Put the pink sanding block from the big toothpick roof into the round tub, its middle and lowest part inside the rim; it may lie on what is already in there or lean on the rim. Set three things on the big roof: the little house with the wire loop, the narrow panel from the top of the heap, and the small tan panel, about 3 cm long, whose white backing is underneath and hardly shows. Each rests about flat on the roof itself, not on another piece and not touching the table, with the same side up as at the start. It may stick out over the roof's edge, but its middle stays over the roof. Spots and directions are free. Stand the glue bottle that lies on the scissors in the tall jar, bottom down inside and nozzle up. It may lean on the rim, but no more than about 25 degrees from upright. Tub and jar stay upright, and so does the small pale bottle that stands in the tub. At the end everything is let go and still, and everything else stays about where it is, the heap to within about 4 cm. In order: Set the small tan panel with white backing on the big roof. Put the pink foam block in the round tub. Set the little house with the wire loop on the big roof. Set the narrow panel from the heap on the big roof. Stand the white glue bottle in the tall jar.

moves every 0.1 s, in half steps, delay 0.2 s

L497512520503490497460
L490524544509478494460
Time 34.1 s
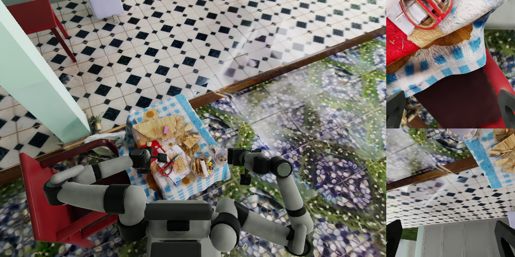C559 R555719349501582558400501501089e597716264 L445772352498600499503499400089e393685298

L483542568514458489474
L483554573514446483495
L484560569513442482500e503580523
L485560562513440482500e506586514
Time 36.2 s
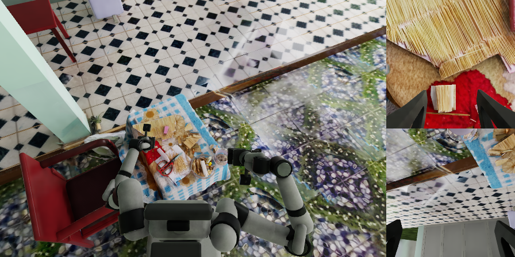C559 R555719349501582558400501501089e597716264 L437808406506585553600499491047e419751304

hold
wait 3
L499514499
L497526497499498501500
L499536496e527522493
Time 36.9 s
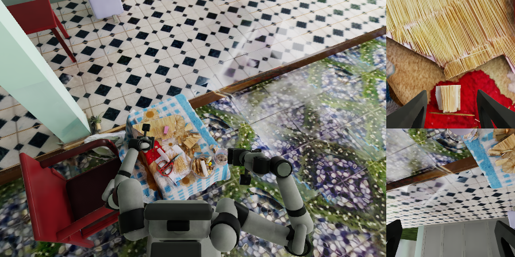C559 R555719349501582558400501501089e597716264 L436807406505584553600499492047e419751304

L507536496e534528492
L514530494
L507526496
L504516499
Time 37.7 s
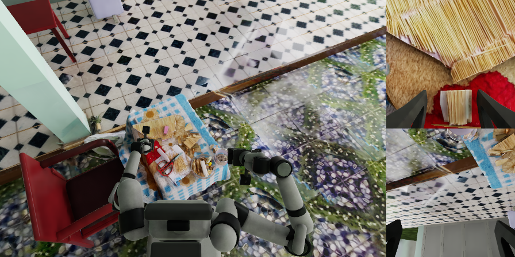C559 R555719349501582558400501501089e597716264 L434815407503584554600501493040e424755303

L504502496499500499489
L501504496497500500489
L503506494497500500489
L501502496
L501502496
L503502497
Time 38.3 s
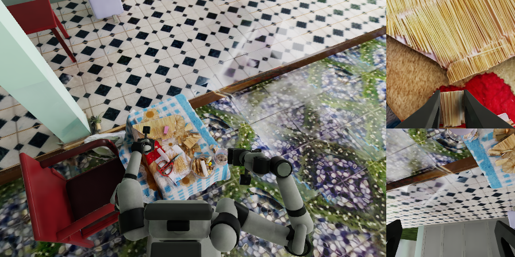C559 R555719349501582558400501501089e597716264 L435815407503584554600500494022e426756303

L501504499
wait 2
L500486500
L499470501
L494452531503502500490
L484436566506504500490e505474551
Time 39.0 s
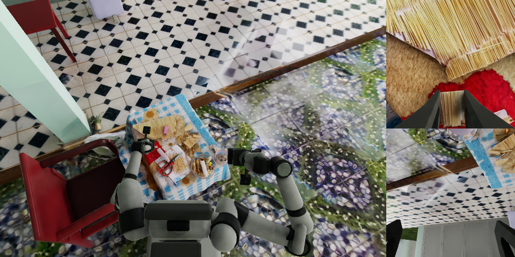C559 R555719349501582558400501501089e597716264 L436815406504585552600500493022e426756304

L475442595506506500490e508452576
L477456607506506500490
L480480596506504500490
L488488585506504500490
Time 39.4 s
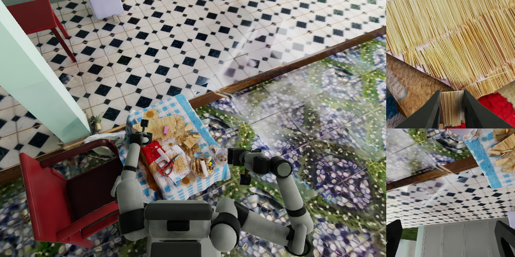C559 R555719349501582558400501501089e597716264 L431809416505586551600500491022e427750312

L500502557506504500490
L507508535506504500490
L508506523504504499490
L504504513
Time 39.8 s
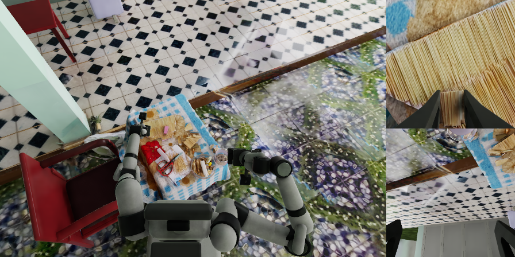C559 R555719349501582558400501501089e597716264 L428811428505586551600500490022e431739325

L501496510504502499521
L500492508504502499521
L501492507503500500515
L500494506
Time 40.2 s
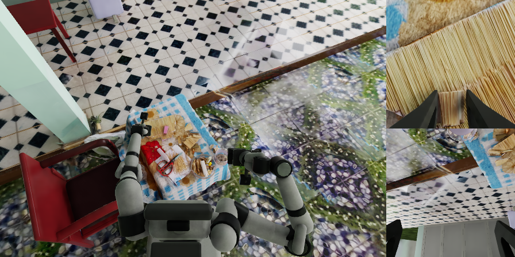C559 R555719349501582558400501501089e597716264 L429813429506585552599500489033e433738327

L499494507
L499494507
L500494506
L499494504
L500496503
L500496503
L501496504
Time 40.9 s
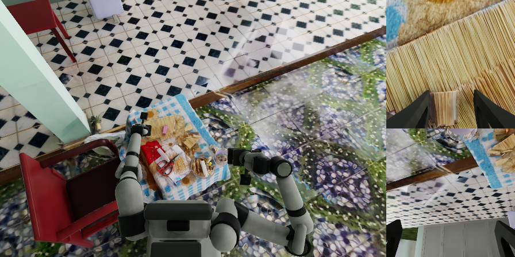C559 R555719349501582558400501501089e597716264 L429813429506585552599500489041e433738327

L500498503
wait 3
L506474500
L514450500
L558442502500502500500
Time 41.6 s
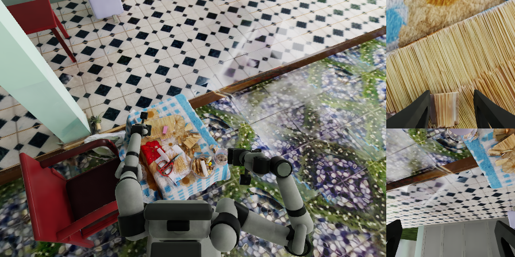C559 R555719349501582558400501501089e597716264 L429812430506585553599500489041e433738327

L600448499
L632480494496504499509
L636498495494506497509
L596514495496504499505
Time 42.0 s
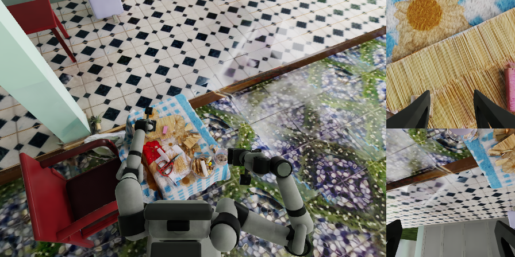C559 R555719349501582558400501501089e597716264 L441800431505584554599502488043e435740326

L559524495
L521522493
L504512493e514508497
L497504497
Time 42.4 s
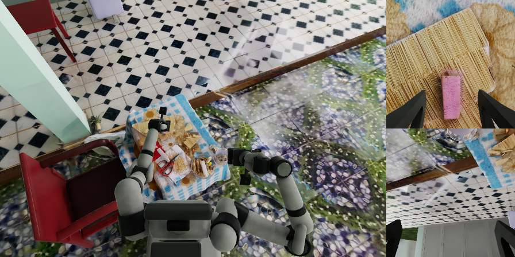C559 R555719349501582558400501501089e597716264 L459801431508585552599499486049e444741328

L506504497
L507502496
L504504496
L503504497
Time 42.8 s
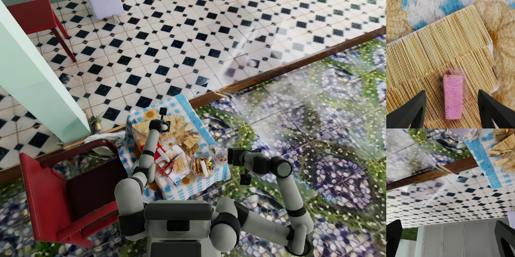C559 R555719349501582558400501501089e597716264 L459802431506585553599501487049e445742328

L503502497
hold
hold
hold
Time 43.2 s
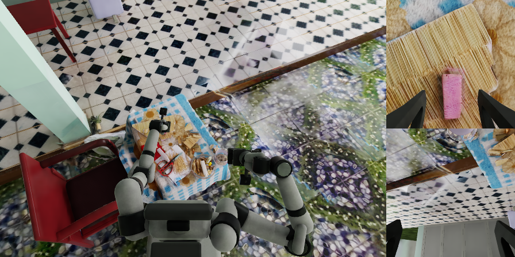C559 R555719349501582558400501501089e597716264 L459802431506585552599501486049e445742328

hold
L501514499
L501532496499500499500
L499544496
L497546494
L497530500
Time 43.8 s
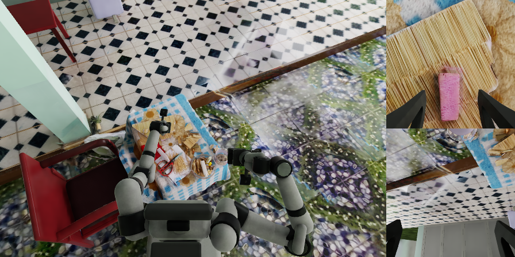C559 R555719349501582558400501501089e597716264 L460804430507585552599500486049e445742328

L497522503
L497514503
L499506504
L499498507501500501460
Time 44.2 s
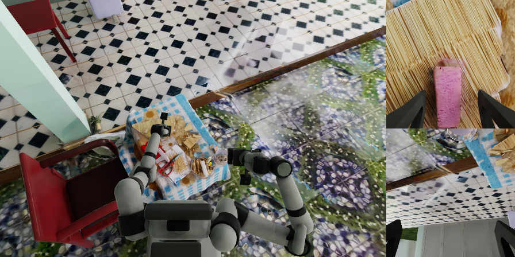C559 R555719349501582558400501501089e597716264 L460813428508586550599499486049e447742328

L497498506500500500460
L496498504500500500475
L496498504501500501490e506504497
L496498504501500501490e506506497
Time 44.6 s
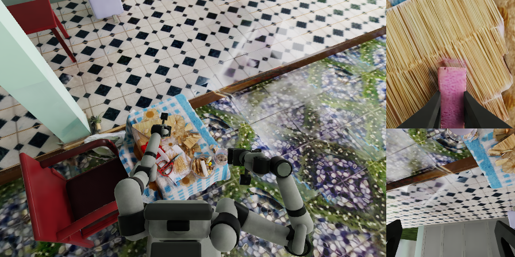C559 R555719349501582558400501501089e597716264 L460813429508586550599499486020e447741329

L500498503501500499490
hold
hold
hold
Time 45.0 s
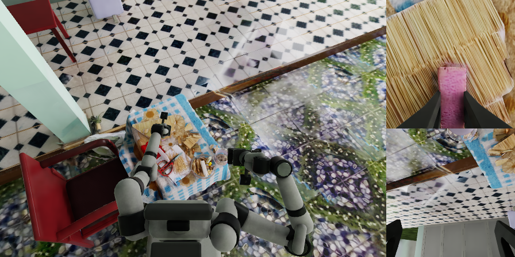C559 R555719349501582558400501501089e597716264 L459813430508586551599500486020e448741329

hold
hold
hold
hold
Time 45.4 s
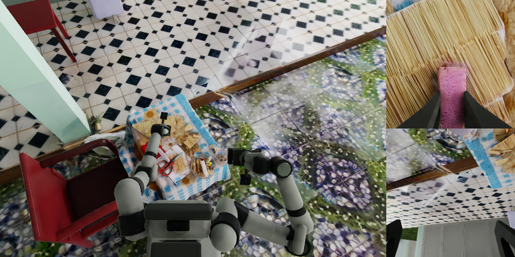C559 R555719349501582558400501501089e597716264 L459813430508586551599499486020e448742328

hold
L503482497500504500490
L507464493500510500490
L527458468500530500490
L546466441499548501490
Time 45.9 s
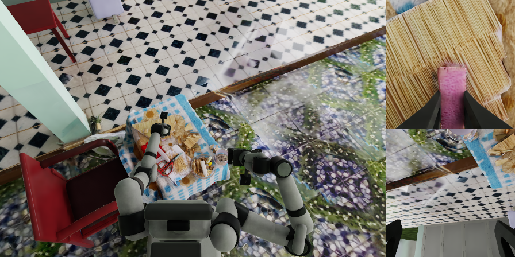C559 R555719349501582558400501501089e597716264 L460810430509585551599500484020e446743327

L549486421496560501490
L541494420497564503490
L537494427499566501490
L539488437501568501490
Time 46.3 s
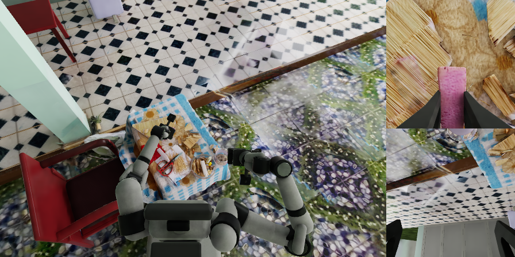C559 R555719349501582558400501501089e597716264 L472803418527585544586499449020e433744321

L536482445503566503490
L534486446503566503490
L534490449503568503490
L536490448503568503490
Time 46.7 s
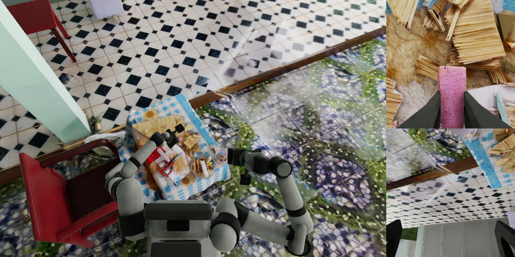C559 R555719349501582558400501501089e597716264 L482802403546585525551498414020e420737319

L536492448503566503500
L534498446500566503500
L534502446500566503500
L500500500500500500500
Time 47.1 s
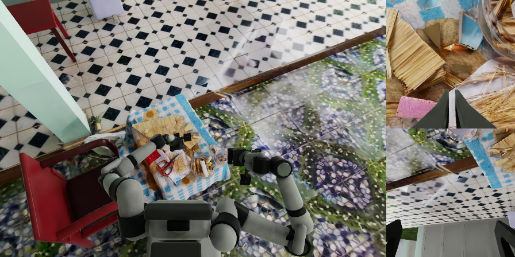C559 R555719349501582558400501501089e597716264 L492800390553585501502499400006e417729321

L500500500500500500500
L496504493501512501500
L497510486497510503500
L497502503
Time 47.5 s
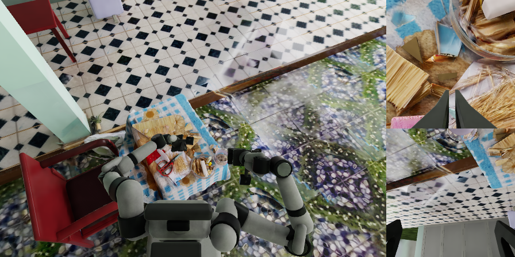C559 R555719349501582558400501501089e597716264 L495800386553585493486500401006e417727323

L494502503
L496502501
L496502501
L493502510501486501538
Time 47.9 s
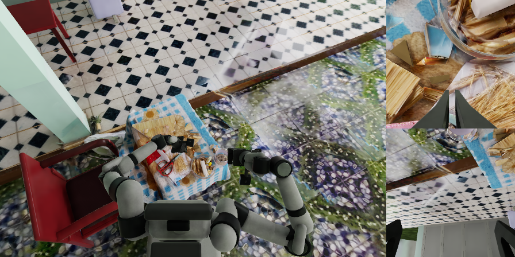C559 R555719349501582558400501501089e597716264 L495801385552585490483499401006e417727323

L490502515501474501538
L491498520501456499523
L491500520500444497505
L487506518499438499500
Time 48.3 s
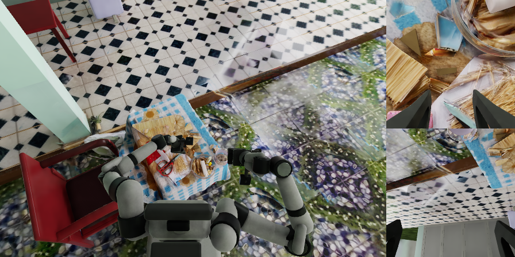C559 R555719349501582558400501501089e597716264 L493801388551586498496500400041e417728322

L490508515499436499500
L494506514500436497500
L501502510500438497500
L500506508500436497500
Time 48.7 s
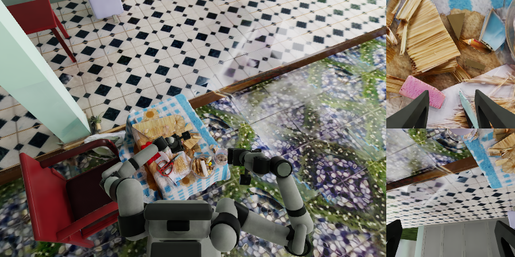C559 R555719349501582558400501501089e597716264 L489801394546586522541501409043e418736318

L501506510500436497500
L503508509499438496500
L504506510497438494500
L503504511499442496500
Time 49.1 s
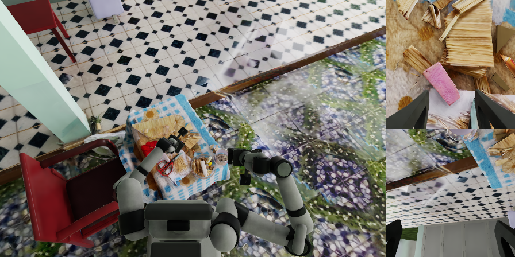C559 R555719349501582558400501501089e597716264 L486801398532586540575503434043e427749312

L504504513499448496500
L499508510499462499500
L496510504499472499500e576512483
L496508501500486500500e551508486
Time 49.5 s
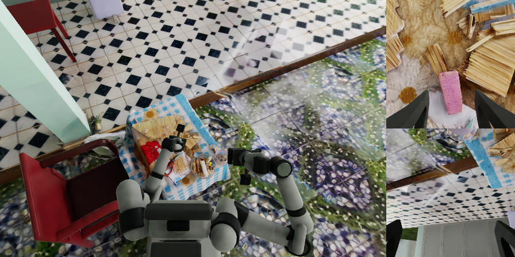C559 R555719349501582558400501501089e597716264 L485801403514585551596500473043e450761306

L507506496
L503500497
hold
hold
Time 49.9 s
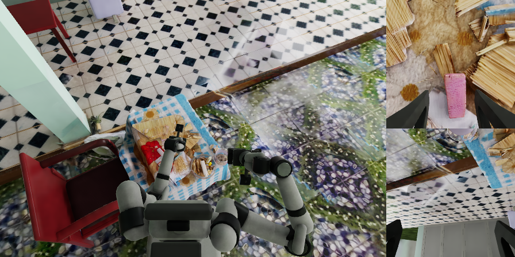C559 R555719349501582558400501501089e597716264 L484803403509585552598501482043e459762304

L503512492499498499500
L507528487
L506538489499496499500
L503542494e526506483
L501534496e527504487
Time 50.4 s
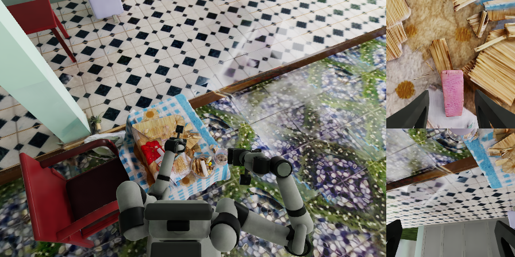C559 R555719349501582558400501501089e597716264 L484805402509585551598500483043e460762302

L506526497
L503518500
L497514500
L499508499500500500466
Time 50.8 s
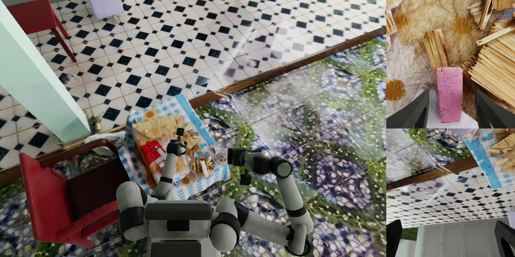C559 R555719349501582558400501501089e597716264 L485811401509586551599500484043e463763300

L499506499500500500466e517500494
L499506499500500500480e517500494
L501504499499498499490
L500502500499498499490
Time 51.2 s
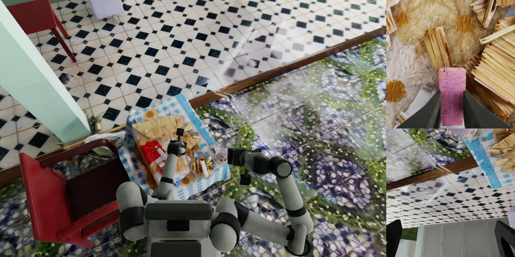C559 R555719349501582558400501501089e597716264 L485812402508586551599501483020e464763300

L500500500500500500490
hold
hold
L500486500500504500490
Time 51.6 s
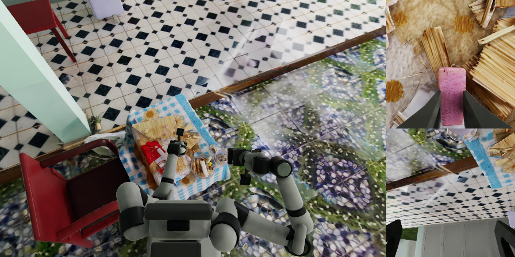C559 R555719349501582558400501501089e597716264 L485812401509586551599499484020e465763300

L501472499501508501490
L509462489501528504490
L520456483500546506490
L517464475500556508490
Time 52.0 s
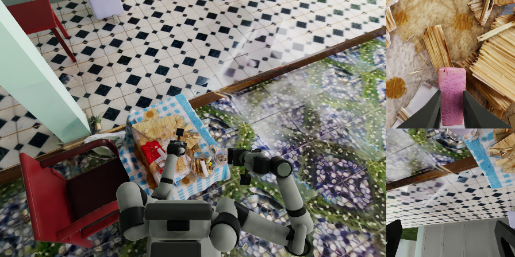C559 R555719349501582558400501501089e597716264 L485811401510586550598500482020e464763300

L519472468500562508490
L517482463499564510490
L513484468500564511490
L516484473501566510490
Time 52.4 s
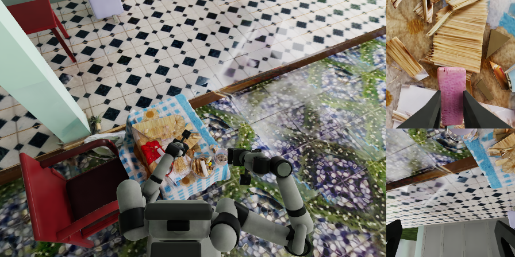C559 R555719349501582558400501501089e597716264 L491804393527587541581503441020e442759304

L516484473500566508490
L513486473500564508490
L510494473500562511490
L510494473500564511490
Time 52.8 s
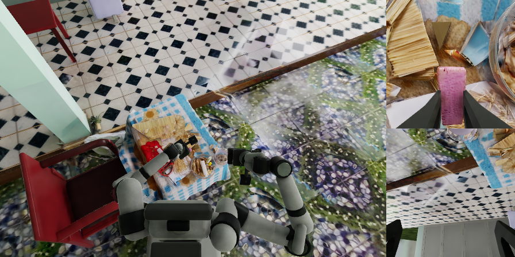C559 R555719349501582558400501501089e597716264 L497802386538589525544506410020e425746313

L513492476501564510490
L511492477501562510490
L513496473501564510490
L516498470501564510490
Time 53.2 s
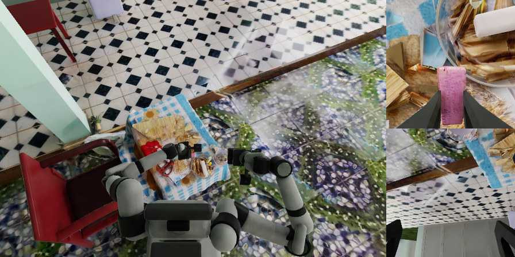C559 R555719349501582558400501501089e597716264 L502801378541591505498507400020e419732320

L519498470501564510490
L526498466500564508490
L527498465500564508490
L526502466500558508490
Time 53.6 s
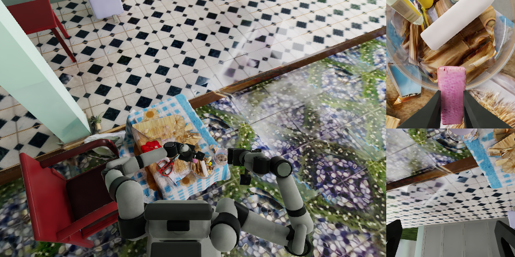C559 R555719349501582558400501501089e597716264 L505801372535593490458506409020e420726324

L526504466500554508490
L521512470500546508490
L519518476500538506490
L509528489501520504490
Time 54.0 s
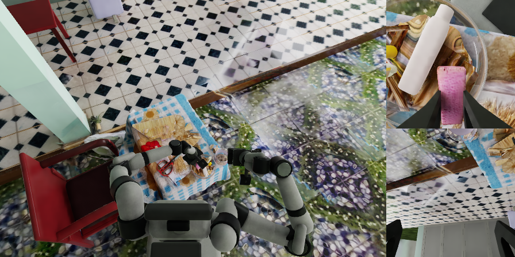C559 R555719349501582558400501501089e597716264 L511802364522594476422502437020e427724329

L501534496500506503490
L499528496
L500520494
L504506499501502499514
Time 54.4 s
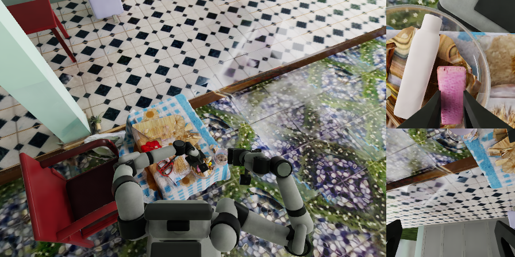C559 R555719349501582558400501501089e597716264 L512807362517595473415500447020e431725330

L503502500501502499513
L503502500501500499510
hold
hold
